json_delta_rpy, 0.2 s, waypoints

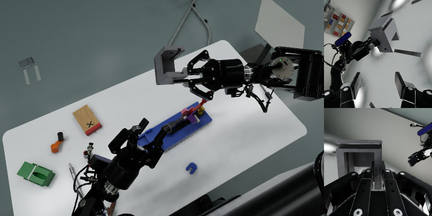R 400 -12 384, 35 94 3, -86 33 -38, 14. L 316 96 354, 35 -84 41, 40 53 75, 63. Camera 136 167 847, 40 -20 -89, -45 -89 0

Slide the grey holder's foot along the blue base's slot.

{"right": {"position": {"x": 18.7, "y": -7.6, "z": -6.4}, "rotation": {"roll": -7.6, "pitch": -5.0, "yaw": -1.2}, "grip": 0.00}, "left": {"position": {"x": 8.2, "y": 0.7, "z": 7.2}, "rotation": {"roll": 3.0, "pitch": 1.4, "yaw": 0.5}, "grip": 0.31}}
